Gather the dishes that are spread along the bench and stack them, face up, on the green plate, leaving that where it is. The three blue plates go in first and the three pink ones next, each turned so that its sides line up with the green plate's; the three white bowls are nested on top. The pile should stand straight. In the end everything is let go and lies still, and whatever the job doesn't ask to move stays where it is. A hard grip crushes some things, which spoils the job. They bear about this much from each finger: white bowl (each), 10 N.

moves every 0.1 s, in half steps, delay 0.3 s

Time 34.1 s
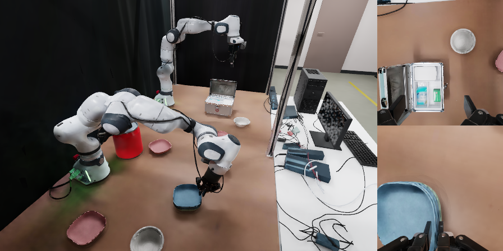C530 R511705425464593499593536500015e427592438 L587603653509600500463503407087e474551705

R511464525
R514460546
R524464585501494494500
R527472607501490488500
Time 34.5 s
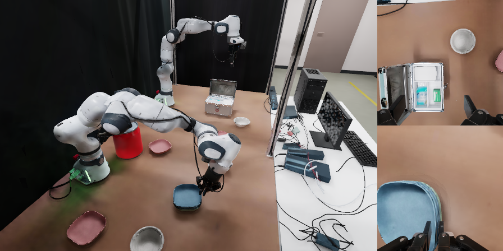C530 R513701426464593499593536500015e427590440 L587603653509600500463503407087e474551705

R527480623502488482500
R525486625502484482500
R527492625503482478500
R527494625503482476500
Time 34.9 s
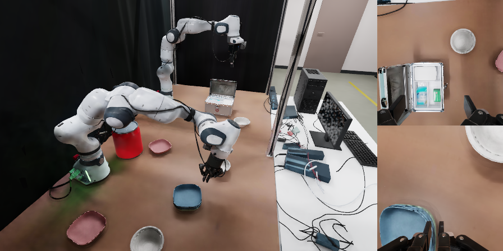C530 R519695450473596497596527509015e427585446 L587603653509600500463503407087e474551705

R527494627504480474500
R526496623506478475500
R527498625508478473500
R527498625508478473500
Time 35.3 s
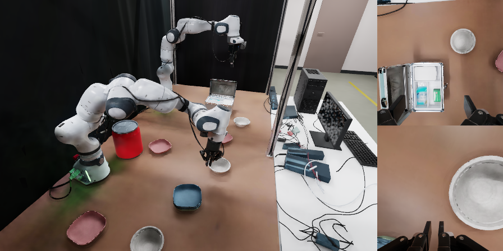C530 R525694474488599497597512522015e425580453 L587603653509600500463503407087e474551705

R527496623508478475500
R529496626510480476500
R531498628511480478500
R531502626511480478500
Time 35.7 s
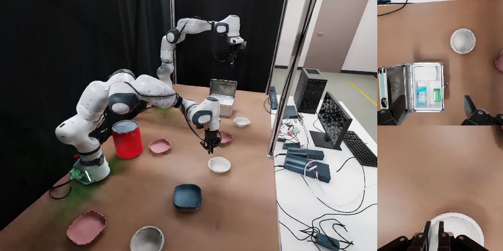C530 R532693504510599504591490540015e426578459 L587603653509600500463503407087e474551705

R531504624510482482500
R534504622512484482500
R531508608509488488500
R528512593507492489500
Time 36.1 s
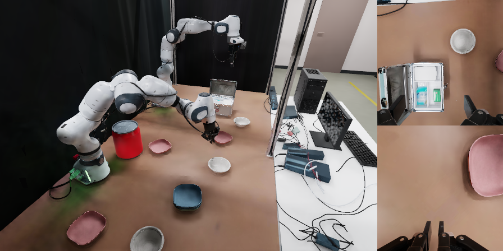C530 R537692528522597513583475550015e429582465 L587603653509600500463503407087e474551705

R522518566504494493500
R519522551503496495500
R512524521
R508518508
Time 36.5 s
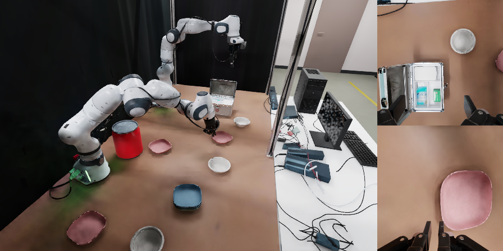C530 R542695549528594520576466555015e433589472 L587603653509600500463503407087e474551705

R502508500
hold
hold
hold
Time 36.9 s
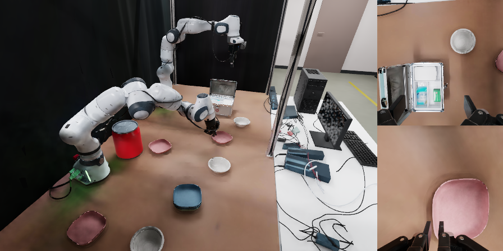C530 R543699552528594521576465555015e435594475 L587603653509600500463503407087e474551705

R503508503500500500510
R503518503500500500510
R506538508500500500507
R508548508
R508546508
R509534506
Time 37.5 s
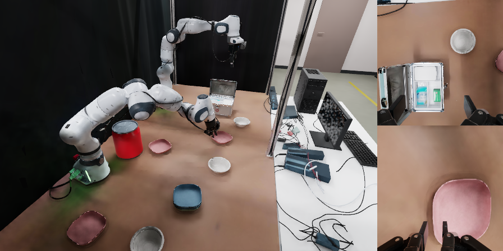C530 R544702552528594521576465555025e436596476 L587603653509600500463503407087e474551705

R505518503
R503512503
R502506500
hold
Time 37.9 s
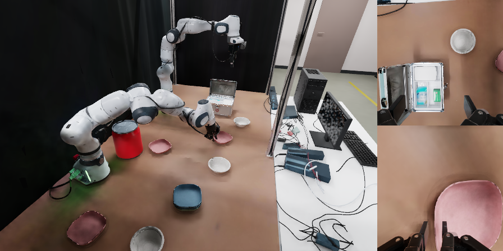C530 R545710553528594521576465555024e438601478 L587603653509600500463503407087e474551705

hold
hold
R500500500500500500476
R500500500500500500476
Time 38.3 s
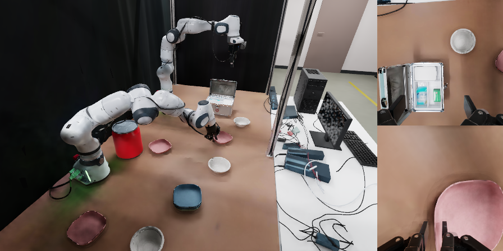C530 R545711553528594521576465555024e438602478 L587603653509600500463503407087e474551705

R500500500500500500480
R500500500500500500490
hold
hold
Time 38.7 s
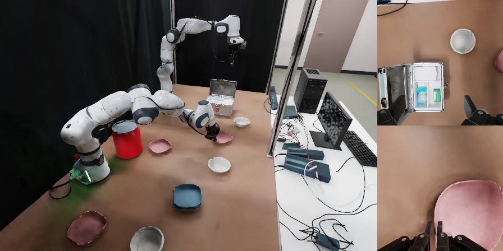C530 R545711553528594521576465555003e438602478 L587603653509600500463503407087e474551705

R500488500
R500476500
R500444500
R496424499
R494432499
R492458498
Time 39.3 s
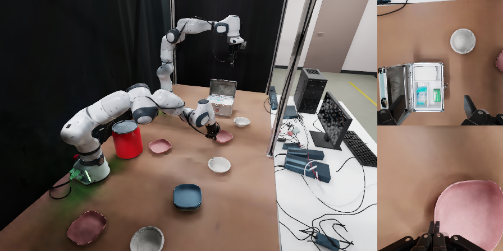C530 R546706554529593521576464555002e437600478 L587603653509600500463503407087e474551705

R494490499
R497498497
hold
R498496500
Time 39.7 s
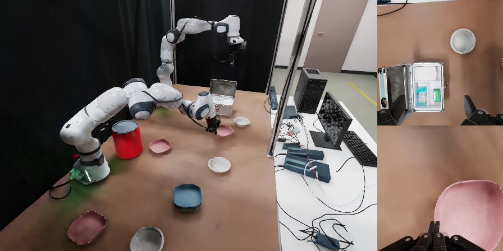C530 R546697554529594520576465555002e436594477 L587603653509600500463503407087e474551705

hold
hold
hold
hold
R494498488500504500498
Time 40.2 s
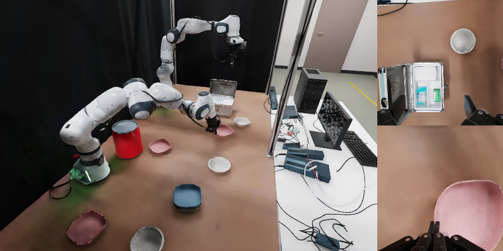C530 R545696553529594521576465555002e435594476 L587603653509600500463503407087e474551705

R487496475500506500498
R473490438500520498498
R460486413500532498498
R446482385498548498498
R440480378498560500498
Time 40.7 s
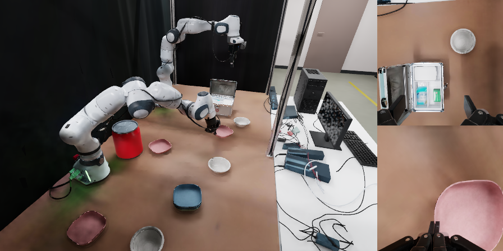C530 R543695548529594519580465549002e432588474 L587603653509600500463503407087e474551705

R441480378498566498498
R444480385498570498498
R449484392498570498498
R452484397498570500498
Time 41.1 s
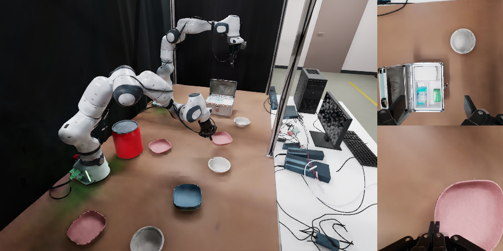C530 R532691523535594505593465512002e421573471 L587603653509600500463503407087e474551705

R453484399498570500498
R453482399498570500498
R451482401498570500498
R451482399498570500498
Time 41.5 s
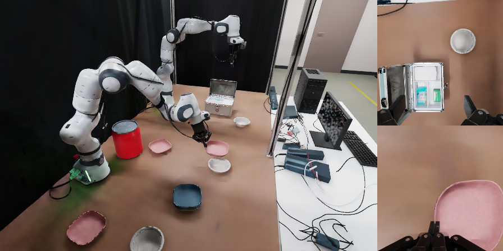C530 R521688500532594486586465463002e410562472 L587603653509600500463503407087e474551705

R452484397498570500498
R451484392498570500498
R446486385500568500498
R445486381500566500498
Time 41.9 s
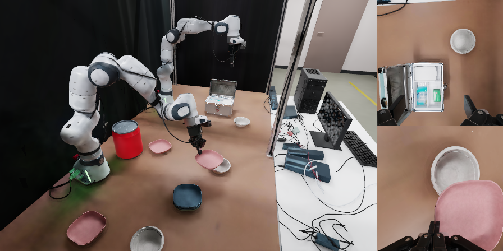C530 R511685478521593471555464425002e402557471 L587603653509600500463503407087e474551705

R449494392500552500498
R456500406498540500498
R468516435500528498498
R477522450500518500498
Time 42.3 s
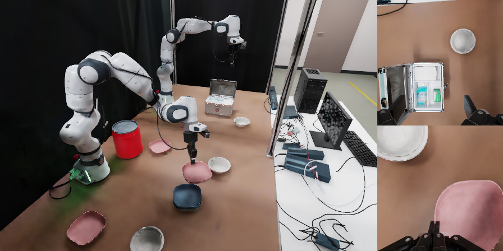C530 R499682453505593465515464408002e398554468 L587603653509600500463503407087e474551705

R494526480500510500498
R503524495
R508514502
R504502499
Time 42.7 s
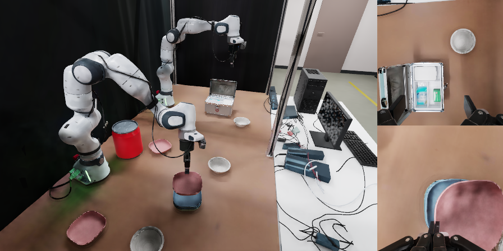C530 R493686442499594465501465406002e397554466 L587603653509600500463503407087e474551705

R505496497
R504498499
R504498499
R504498499
